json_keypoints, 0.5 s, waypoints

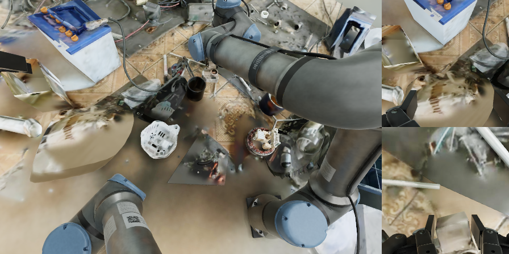R 661 -164 65, 0 0 -100, -32 -95 0, 46. L 379 371 414, 48 -1 -88, -1 -100 1, 88. Camera 105 28 757, 34 -9 -94, -8 -99 7
{"right": {"points": [661.6, -163.6, 185.0, 671.9, -132.5, 64.9, 651.0, -195.2, 65.1]}, "left": {"points": [321.9, 372.6, 519.0, 378.9, 317.2, 414.3, 380.0, 424.8, 413.3]}}

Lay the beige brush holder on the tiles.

{"right": {"points": [581.4, -223.2, 181.4, 585.6, -210.7, 61.4, 577.2, -236.0, 61.4]}}
